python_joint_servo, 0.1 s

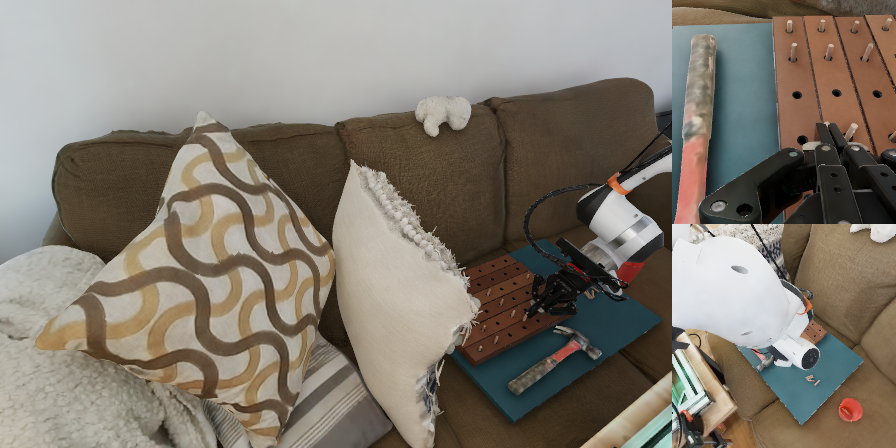R joints -56 69 24 -114 29 142 21, 401 -37 103, 3 80 -59, 100 -2 3, 4. Camera 1 733 880, 70 -37 -60, -43 -90 5
arm.servo_j([-0.981, 1.212, 0.413, -1.989, 0.500, 2.471, 0.368])
arm.gripper.move(0.004)

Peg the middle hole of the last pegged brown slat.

arm.servo_j([-0.962, 1.220, 0.392, -1.988, 0.494, 2.456, 0.372])
arm.gripper.move(0.000)
